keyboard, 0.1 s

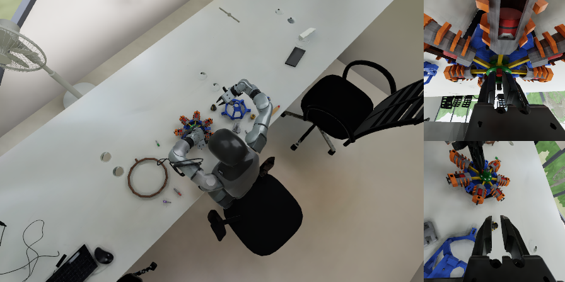R 34 1085 573, -72 64 -26, -59 -38 71, 13. L -102 1162 432, -18 87 46, -94 -1 -35, 11. Camera 1235, -1 95 30, 100 1 0

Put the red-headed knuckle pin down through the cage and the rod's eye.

L> z14
